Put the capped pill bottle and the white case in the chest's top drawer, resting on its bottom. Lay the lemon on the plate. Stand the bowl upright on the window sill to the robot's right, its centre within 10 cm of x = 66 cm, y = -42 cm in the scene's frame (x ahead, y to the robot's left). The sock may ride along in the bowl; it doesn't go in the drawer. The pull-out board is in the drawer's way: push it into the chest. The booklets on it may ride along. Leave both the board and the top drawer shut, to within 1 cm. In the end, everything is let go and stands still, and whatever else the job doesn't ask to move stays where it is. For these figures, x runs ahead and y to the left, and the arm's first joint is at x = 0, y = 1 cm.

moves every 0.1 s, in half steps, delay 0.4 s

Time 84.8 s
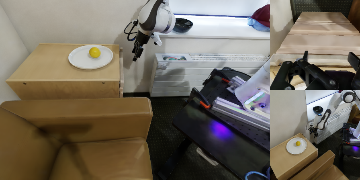C546 R507616431467595499506501400084e587471389

R534490486
R525492487
R515496490
R507498493
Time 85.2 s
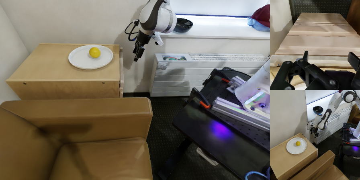C546 R509616430468595498506500400084e588470389

R499502496
R496504501
R495504503
R495504503
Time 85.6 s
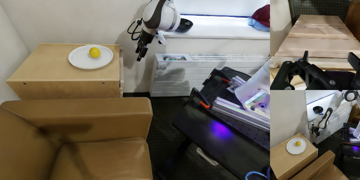C546 R513614428469595498508500400084e590467388

R495504503
R495504503
R495504503
R495504503
R495504503
R495504503
R495504503
R495504503
R497504502
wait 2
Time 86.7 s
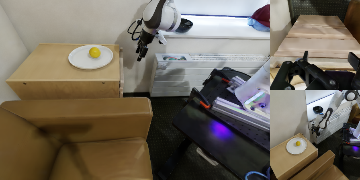C546 R513614428469595497508500400084e590467388

hold
hold
hold
hold
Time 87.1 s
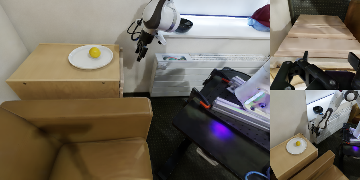C546 R512615428469595497508500400084e590467388

hold
hold
hold
hold
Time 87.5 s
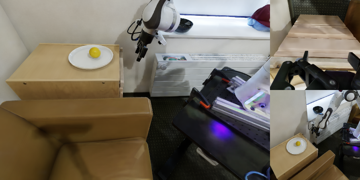C546 R512615428469595497507500400084e590467388

done
